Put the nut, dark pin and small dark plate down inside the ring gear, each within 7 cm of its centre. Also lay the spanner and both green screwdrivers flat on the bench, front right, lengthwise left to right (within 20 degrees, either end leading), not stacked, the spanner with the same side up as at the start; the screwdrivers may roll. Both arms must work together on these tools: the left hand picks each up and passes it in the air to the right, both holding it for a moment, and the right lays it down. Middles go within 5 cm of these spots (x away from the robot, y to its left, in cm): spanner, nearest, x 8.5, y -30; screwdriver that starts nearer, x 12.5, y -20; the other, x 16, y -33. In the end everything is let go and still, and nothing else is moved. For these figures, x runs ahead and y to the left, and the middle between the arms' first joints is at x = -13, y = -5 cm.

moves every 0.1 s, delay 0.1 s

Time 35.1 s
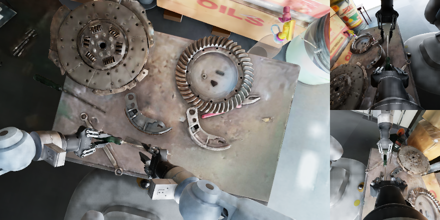C587 R479713233450578538525471592029e600635172 L454724239561579506474527407022e335625200

R497502495 L504499497
R501502499
R501502499
R501502499
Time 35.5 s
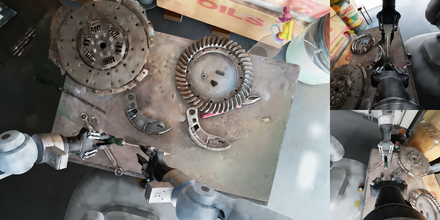C587 R478713232450578537524471593029e599635175 L455723238561579506474527407022e335626199

R501502499
R501502499
R501502499
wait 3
R498505502
R495509504
R490517506
R487523508e488509523
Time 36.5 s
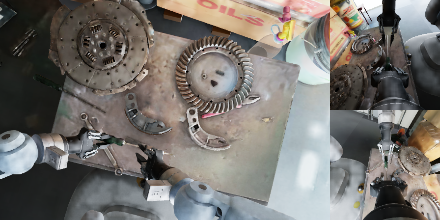C587 R476716234450578538524471593029e598636177 L455723238561579506474527407022e335626199

R490521506e490504523
R494514506
R497507504500500500471
R499502502500500500471
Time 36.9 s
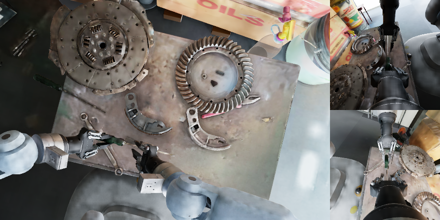C587 R472722236450578537524471593019e595638183 L455723238561579506474527407022e335626199

R500501499500500500480
R500500500500500500495
R500501500500500500495
R500500500500500500494
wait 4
L499500499500501500524
L499500499500501500524
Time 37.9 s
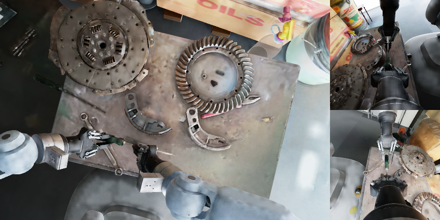C587 R472722236450578537524471593006e594638184 L456723238561579506474528408024e335626199

L499500500500500500521
Re499488511 L499501502500499500507
R506500498e503482508 L496496501
R512499498 L492491501
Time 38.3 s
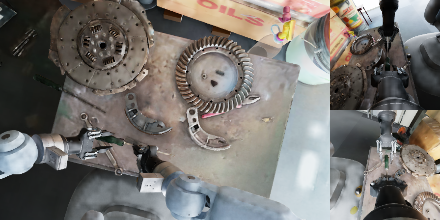C587 R473723235450578537524472593006e596635183 L455723238561579505474527407045e335623199

R527500493 L481483502501500500495
R538500488 L473479503501501500495
R551503481495500502494 L475490505498510503500
R556504476490500504494 L483502505495519505500
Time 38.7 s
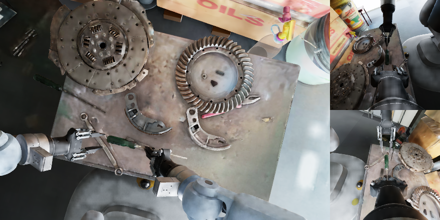C587 R487723230448578534524474594006e601626172 L446717236560580499467524409041e334617199

R561505477489501504494 L486511514495521504500
R562506478490501504494 L486516518495520504500
R559516478489501504494 L486519518495520504500
R557525480489501504494 L488518517495521504500
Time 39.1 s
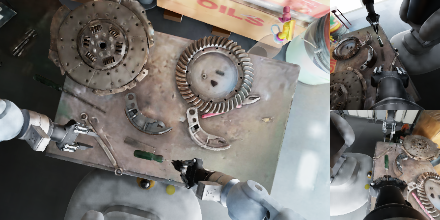C587 R509726219442579521524492597006e606617154 L441723238550582472437513423041e339632204

R543535487494501502494e500506487 L489518514495521504500
R531542493e499513498 L491518513495520504500
R513532494 L489527513496514503500
R507521499 L488536512498508502500
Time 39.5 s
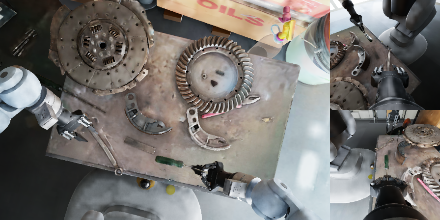C587 R522740215441579518525497597006e606618149 L436731242535582454417504444041e348646213

R502509501 L488531507498504502500e509502514
R501503499 L494520504498503501500e505494514
L496508505
L499503503
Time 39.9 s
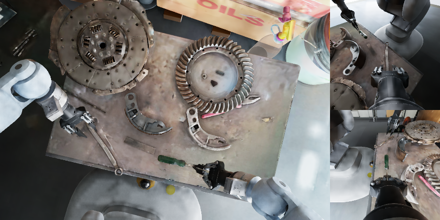C587 R523742215441579518525497597006e606619151 L433740243531581450414501448041e352649218

L501500502
L501500502
L501500502
L501500502
L501500502
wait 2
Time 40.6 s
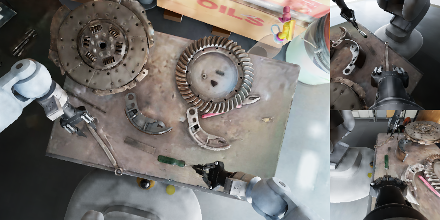C587 R523742215441579518525497597006e606619151 L433740243531581451414501448041e353649218

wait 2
R500505500 L502505497
R500509500 L504511494500499500500
R500513500 L505518488
R501514500 L505522485500499501500e500498502
R501512500 L505518487e500496505
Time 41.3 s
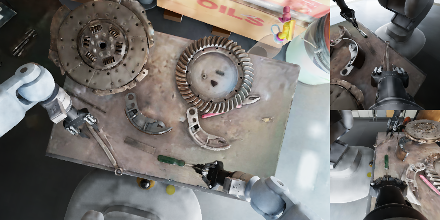C587 R522746215441579518525497597006e606621153 L436746240533581452415502447041e353650218

R501511500 L501512491
R500506500500500500514 L501505497500500500460
R500503500500500500514 L501502498500500500460
R501501500500500500512 L500502499500500500471
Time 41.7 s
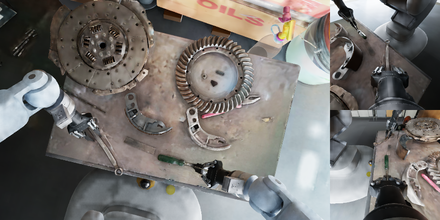C587 R522748215441579518526497597015e606622154 L436749238532581452415502447014e353649219

L500501498500500500487e500496504
L500501498500500500487e500496504
L498501499500500501487
L498501499
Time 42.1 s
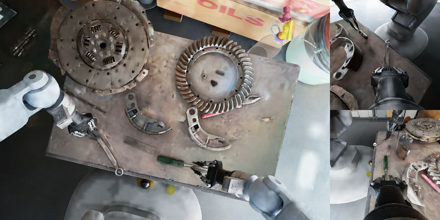C587 R522748215441578518526497597018e606622154 L436749238533581452415502447014e353648220

L498501499
L498501499
L498501499
L498501499
L498501499
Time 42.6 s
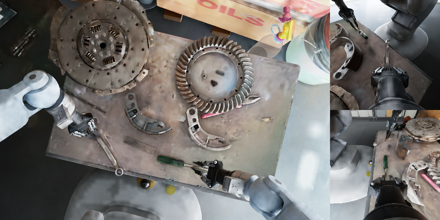C587 R523748215441579518526497597018e606621153 L436749238532582452415502447014e353647220

L498501499
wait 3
R499493500 L499494499
R499486500 L499487499
R500471502 L503469501
R500460504 L507455503
R499464505 L508460505
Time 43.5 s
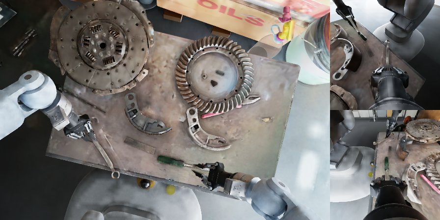C587 R523740214441579517525498597018e606618150 L434740237530582451416499446014e350644219

R497474504 L507472504e495483505
R499486503 L506485502e498489505
R500493503 L505493503
R500497502 L506496501
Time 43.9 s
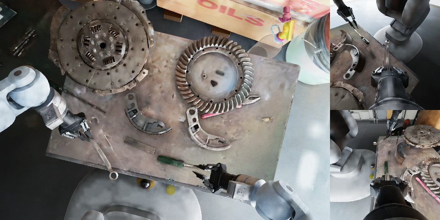C587 R522734215441579517525497597018e607615145 L434734238531582452415500447014e348639220

R500498502 L506496501
R500498502 L506496502
R501498503 L506496502
R501498503 L505497502
R501498503 L505497502
R501498502 L505497502
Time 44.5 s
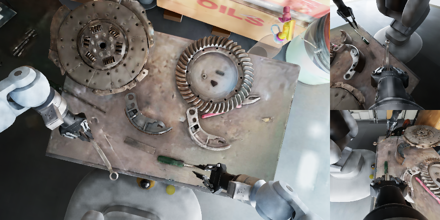C587 R522733215441579517525497597018e607615145 L435734238531582452415501447014e348639220

R501498502 L503498501
R500499502 L502499501
R500499502
R500499502
R500499502
R500499502
R495494503501500499517 L503498500500497499490
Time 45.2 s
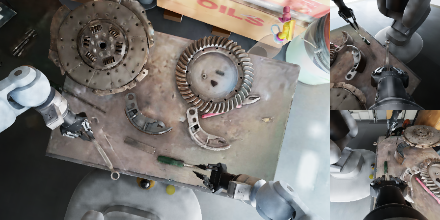C587 R523733215441579518525497597018e607615145 L436733238532582452415501447014e348639220

R491489505502500499517 L506497500501495499490
R476476510505500499512 L511495499503489498490
R468467513507501497500 L517492497505484496490
R451461517510499497500 L521490495506479495490
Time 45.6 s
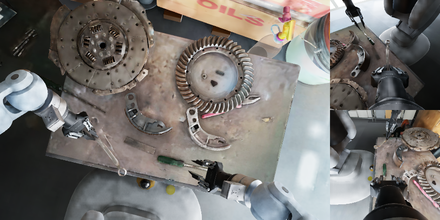C587 R516726219444580523527491596034e607616148 L441731239542582462425508434014e345636216

R441462519511499497500 L525488494506477495490
R432470519509498498500 L526487492506477495490
R430478518507498498500e490536556 L527487492507477495490
R437489516506498498500e484542556 L524489491506479496490
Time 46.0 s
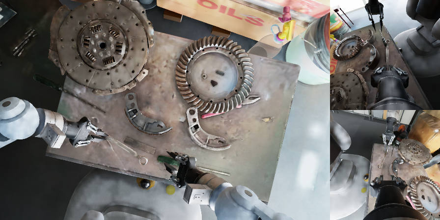C587 R493715229449580533526477594034e604622161 L452727240557581489454521413014e339629208

R442495513505499500500 L522489489505482496490
R460500508503499500500 L515493491503488497490
R475501505502499500500 L509496491501493498490
R491502504e493495522 L503499496500497499490
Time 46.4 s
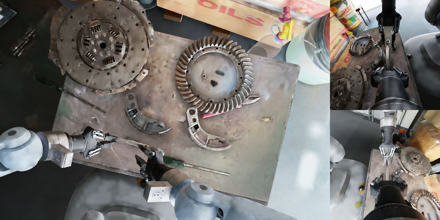C587 R475713233449578537525472593034e599633178 L459723238562579506473528408014e337626205

R498502500e497493513 L500500496
L499501497
L499501498
L499501498
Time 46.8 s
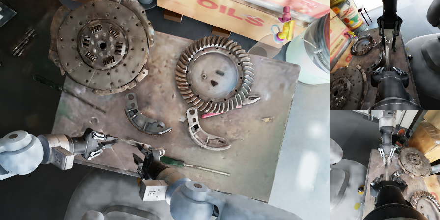C587 R475714233449578537524472593034e598632181 L459723238562578506474527407014e337626204

L499501498
L499501498
L499501498
L499501498
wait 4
R497504502
R495508504
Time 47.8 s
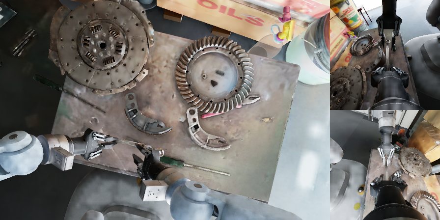C587 R474714233449578537524471593034e597633183 L459723237562578505474527407014e337626204

R490517507
R487523510e485505527
R490520508e486499527
R496514507
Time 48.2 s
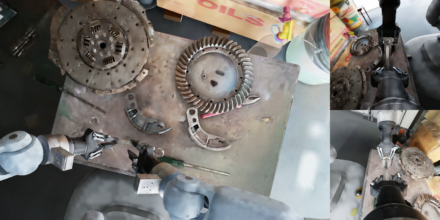C587 R469721236449577537524472593034e593635189 L459723237562578505474527407014e337626204

R498507503500501499465
R499503500500501499465
R500501498499500500476e499497503
R501500501500500500486e500496503
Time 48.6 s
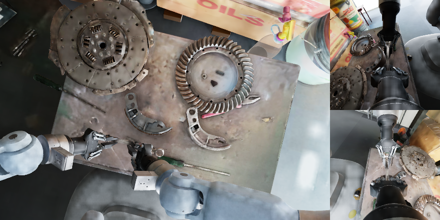C587 R469723237449578537525472593014e592635192 L459723237562578506474527407014e337626204

R501500502500500500486
R501500502500500500486
R501500502
R501500502
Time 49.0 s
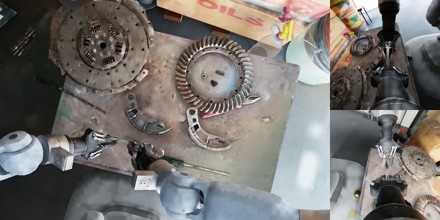C587 R469723237449578537524472593014e592634193 L459723237562578506474527407014e337626204

R501500502
R501500502
R501500502
R501500502
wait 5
L500500500500500500524
L500500500500500500524
L500500500500500500521
R498498496e497485513 L500500502501500500506
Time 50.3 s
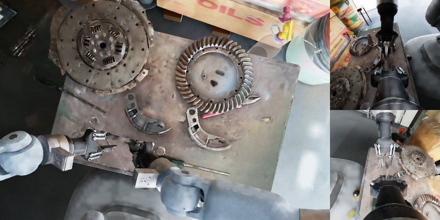C587 R470723238450578537525472593014e592632193 L459723237562579505474527407036e337625204

R504499494e500478511 L496495502
R511499493 L493490501
R528501486 L481481504
R540501481 L473473506
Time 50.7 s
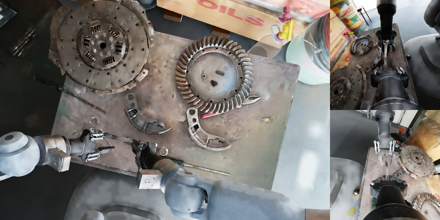C587 R475722237449577538525471592014e595625190 L456720236562578504473526407037e335620202

R552504472496500500490 L459485522499501502513
R555503467493500501490 L453500534497504504513
R558503465492500502490 L447512548498503505510
R557503465493500502490 L448514551498502505500
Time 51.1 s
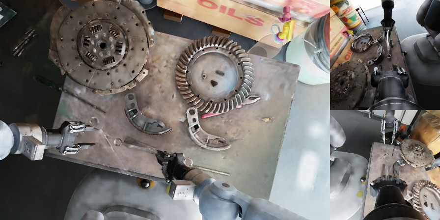C587 R497723226448579532524478594014e604615167 L439718245559580497467521408049e334613200

R559505465492501502490 L448516550497502505500
R559505465492501502490e501490422 L449515550497502504500
R560505467493501502490e495493427 L448516550497502504500
R559504468493502502490 L448516550497502504500
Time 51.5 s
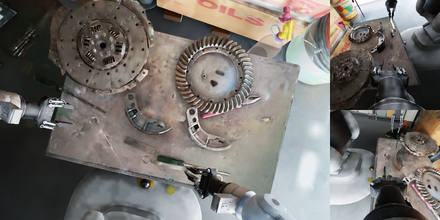C587 R521725212446581524524488596014e606609140 L419724261554583488460513409050e336620204

R558512469493502501490 L449515550498502504500e513537517
R557519471493501501490 L449515550498502504500e517539520
R543532478495501501490 L451519546497502503500
R530543484 L450522546496502504500
